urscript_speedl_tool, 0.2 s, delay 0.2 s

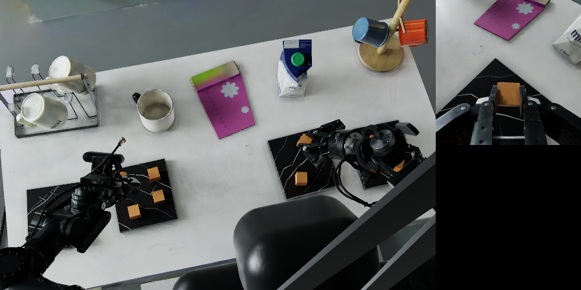R 228 1370 561, -54 75 38, 56 -1 83, 29. L -246 1369 461, 7 87 49, 99 -1 -13, 28. Camera 1452, 0 93 37, 100 0 0

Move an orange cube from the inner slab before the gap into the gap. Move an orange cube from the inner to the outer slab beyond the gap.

speedl(in_tool([0.045, -0.115, 0.038, -0.07, -0.01, 0.04]), a=5) # right
rq_move(215) # right
speedl(in_tool([-0.033, -0.119, -0.022, -0.03, 0.01, 0.01]), a=5) # left
rq_move(214) # left
